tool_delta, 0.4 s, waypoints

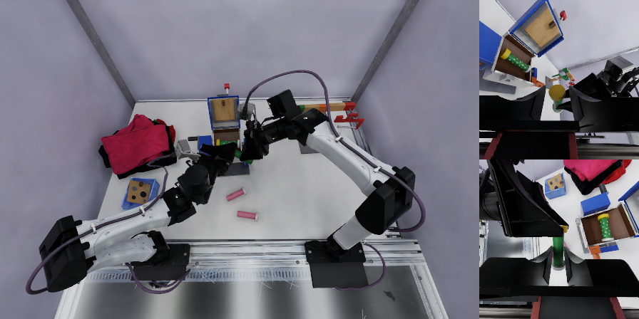R 1 604 378, -86 51 -5, 12 30 95, 22. L -46 591 390, 24 6 97, 43 -90 -5, 52. Camera 860, -1 86 51, 100 2 0

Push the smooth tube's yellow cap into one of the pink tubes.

R500500500500500500478 L500500500500500500458
